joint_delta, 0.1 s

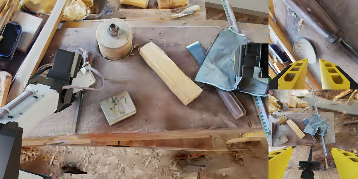R joints -12 76 97 -85 -6 -10, 270 -268 318, 46 2 -89, 1 -100 -1, 94. L joints -13 87 39 -21 -19 46, 300 222 35, 39 26 -88, -73 -50 -47, 27. Camera -32 -10 927, 35 2 -94, 5 -100 0

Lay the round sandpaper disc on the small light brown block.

L501498485506498500499
